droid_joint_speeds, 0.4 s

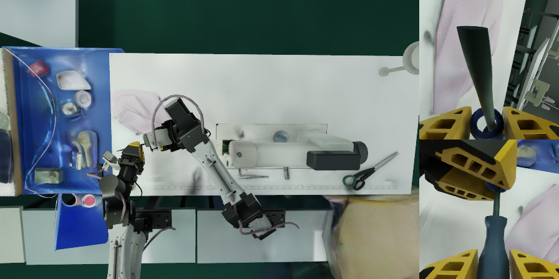R joints 35 133 113 -58 -48 -66, 333 153 107, -30 70 -65, 94 32 -10, 24. L joints 10 62 19 7 21 -88, 311 227 103, 82 -21 -54, 56 6 83, 23. Camera 451 4 1010, -13 -3 -99, 0 -100 3

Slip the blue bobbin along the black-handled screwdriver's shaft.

[0.00, 0.00, 0.01, -0.01, 0.00, 0.00, 1.00, -0.11, 0.05, -0.01, 0.04, -0.10, -0.08, 0.86]
